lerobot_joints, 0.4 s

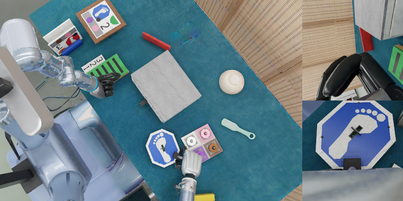R joints 40 -84 -9 -51 -111 51 44, 375 -266 23, -35 57 -75, 86 51 -1, 27, tips -21 90 117, -41 111 145, -39 76 93, -50 75 74, -64 75 60. L joints -124 -63 32 -121 9 5 177, 356 146 181, 94 14 -30, -31 8 -95, 21, tips 10 96 118, 34 111 147, 30 71 85, 43 79 70, 57 75 56. Camera 304 -154 1217, 10 14 -99, 82 -58 0
{"right_j1.pos": 39.7, "right_j2.pos": -83.5, "right_j3.pos": -8.9, "right_j4.pos": -50.8, "right_j5.pos": -110.9, "right_j6.pos": 51.2, "right_j7.pos": 44.3, "right_grip.pos": 26, "right_thumb_x.pos": -21.2, "right_thumb_y.pos": 90.1, "right_thumb_z.pos": 117.4, "right_index_x.pos": -40.8, "right_index_y.pos": 111.4, "right_index_z.pos": 144.6, "right_middle_x.pos": -39.1, "right_middle_y.pos": 75.9, "right_middle_z.pos": 92.7, "right_ring_x.pos": -50.3, "right_ring_y.pos": 75.3, "right_ring_z.pos": 73.7, "right_little_x.pos": -64.1, "right_little_y.pos": 75.0, "right_little_z.pos": 59.5, "left_j1.pos": -124.1, "left_j2.pos": -63.4, "left_j3.pos": 32.0, "left_j4.pos": -121.2, "left_j5.pos": 9.3, "left_j6.pos": 5.0, "left_j7.pos": 176.8, "left_grip.pos": 20, "left_thumb_x.pos": 10.1, "left_thumb_y.pos": 95.6, "left_thumb_z.pos": 117.7, "left_index_x.pos": 33.6, "left_index_y.pos": 110.6, "left_index_z.pos": 147.1, "left_middle_x.pos": 29.6, "left_middle_y.pos": 71.4, "left_middle_z.pos": 85.3, "left_ring_x.pos": 42.5, "left_ring_y.pos": 78.6, "left_ring_z.pos": 69.8, "left_little_x.pos": 56.5, "left_little_y.pos": 74.9, "left_little_z.pos": 56.3}

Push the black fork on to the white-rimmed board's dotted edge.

{"right_j1.pos": 39.6, "right_j2.pos": -83.9, "right_j3.pos": -8.9, "right_j4.pos": -50.2, "right_j5.pos": -111.0, "right_j6.pos": 51.6, "right_j7.pos": 44.5, "right_grip.pos": 12, "right_thumb_x.pos": -21.5, "right_thumb_y.pos": 89.7, "right_thumb_z.pos": 118.3, "right_index_x.pos": -40.9, "right_index_y.pos": 111.8, "right_index_z.pos": 144.7, "right_middle_x.pos": -39.1, "right_middle_y.pos": 75.9, "right_middle_z.pos": 92.6, "right_ring_x.pos": -50.3, "right_ring_y.pos": 75.3, "right_ring_z.pos": 73.7, "right_little_x.pos": -64.1, "right_little_y.pos": 75.0, "right_little_z.pos": 59.5, "left_j1.pos": -124.1, "left_j2.pos": -63.4, "left_j3.pos": 32.0, "left_j4.pos": -121.2, "left_j5.pos": 9.3, "left_j6.pos": 5.0, "left_j7.pos": 176.8, "left_grip.pos": 26, "left_thumb_x.pos": 9.9, "left_thumb_y.pos": 95.8, "left_thumb_z.pos": 117.1, "left_index_x.pos": 33.6, "left_index_y.pos": 109.7, "left_index_z.pos": 146.7, "left_middle_x.pos": 29.6, "left_middle_y.pos": 71.4, "left_middle_z.pos": 85.3, "left_ring_x.pos": 42.5, "left_ring_y.pos": 78.6, "left_ring_z.pos": 69.8, "left_little_x.pos": 56.5, "left_little_y.pos": 74.9, "left_little_z.pos": 56.3}
